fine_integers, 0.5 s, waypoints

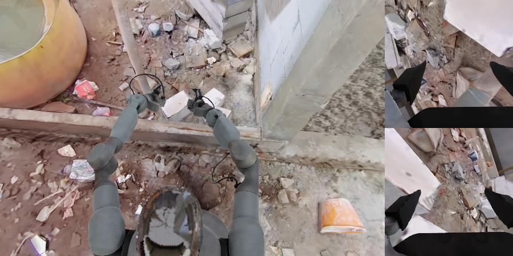R 823 32 341, 73 52 -45, 62 -22 75, 92. L 825 207 333, 68 -25 -69, -60 33 -72, 92. Camera 44 -38 1574, 41 3 -91, 8 -100 1
82336,3204,34105,17395,18221,15309,9220,82508,20663,33321,-13259,21316,-8555,9178

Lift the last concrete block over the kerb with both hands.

80694,1697,40613,17378,18122,15307,9220,80932,21846,39885,-13258,21305,-8586,9217
